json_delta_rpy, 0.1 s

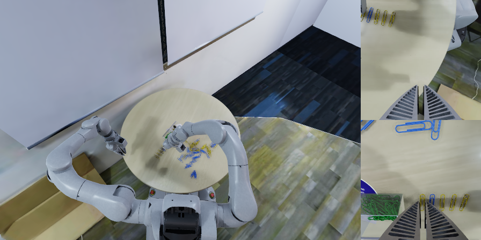R 509 131 21, 22 35 -91, -84 54 0, 9. L 419 396 75, -5 -17 -98, -94 34 -1, 9. Camera -142 0 1317, 56 2 -83, 4 -100 0

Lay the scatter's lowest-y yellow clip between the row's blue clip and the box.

{"right": {"position": {"x": -10.4, "y": -9.5, "z": 12.7}, "grip": 0.09}}
